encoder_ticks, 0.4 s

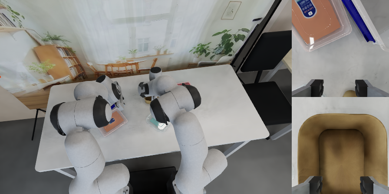R joints 26 38 -16 -109 14 145 -27, 614 -107 70, 0 -3 -100, 96 -27 0, 49. L joints 11 22 -17 -127 -26 147 -34, 548 139 125, 0 -34 -94, 99 11 -3, 41. Camera -131 20 1182, 55 -4 -83, -10 -99 -2
2345,2486,1867,811,2210,3693,1737,49,2175,2301,1850,606,1754,3724,1663,41

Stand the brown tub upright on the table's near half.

2317,2541,1899,838,2234,3729,1725,50,2175,2301,1850,606,1754,3724,1663,42
